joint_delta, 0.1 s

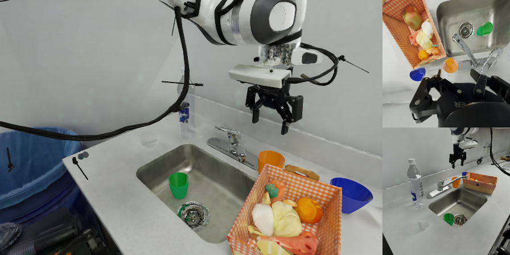R joints -11 27 1 -88 -4 115 0, 673 -141 338, 0 -5 -100, 15 99 -5, 87. Camera 193 -345 614, 60 64 -49, 72 -69 -3

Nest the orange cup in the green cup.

R471572516567522495411501
